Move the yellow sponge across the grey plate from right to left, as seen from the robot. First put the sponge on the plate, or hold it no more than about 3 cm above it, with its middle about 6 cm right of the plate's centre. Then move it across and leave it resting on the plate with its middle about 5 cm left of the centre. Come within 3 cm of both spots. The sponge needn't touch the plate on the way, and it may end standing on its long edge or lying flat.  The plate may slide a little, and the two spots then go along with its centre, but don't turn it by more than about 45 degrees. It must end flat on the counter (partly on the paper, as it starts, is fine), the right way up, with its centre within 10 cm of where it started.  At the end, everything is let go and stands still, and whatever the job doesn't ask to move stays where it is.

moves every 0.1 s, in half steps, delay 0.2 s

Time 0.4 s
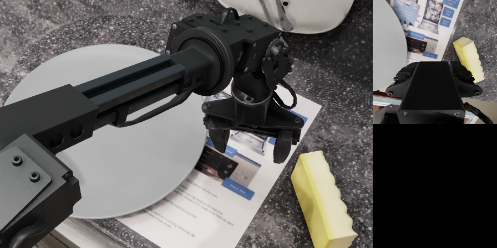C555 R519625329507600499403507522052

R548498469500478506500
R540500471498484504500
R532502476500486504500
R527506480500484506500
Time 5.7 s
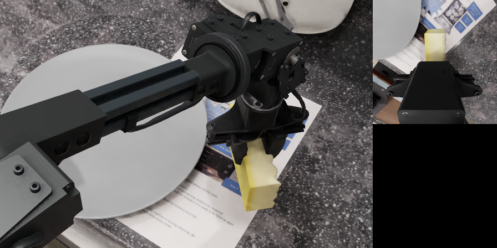C555 R511624330499600500402499482020

R441496522
R430496527
R430500527
R436504525
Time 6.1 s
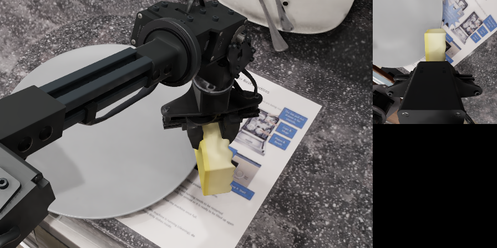C555 R500624334498600499402498483020

R457502519
R465506516
R469508514
R473510510
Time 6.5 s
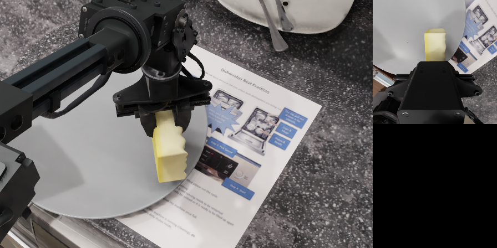C555 R490625338498600499402498482020

R480510507
R484512505
R486512505
R490510505
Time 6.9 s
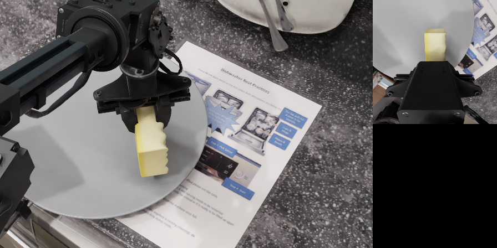C555 R485627340499600501402499481020

R494510502
R494512500
R496514502
R496512502
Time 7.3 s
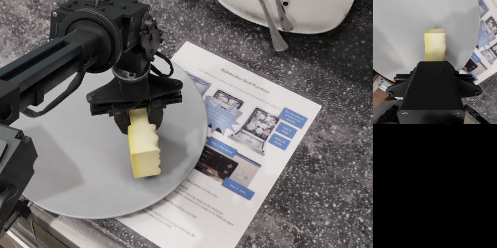C555 R484630341499600500402499481020

R498504500
hold
hold
hold
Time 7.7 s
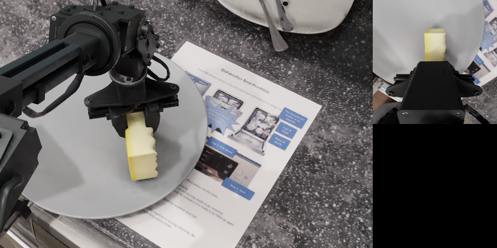C555 R483631341499600500402499481020

R483498513
R460500527
R444500536
R439498540
R450498534
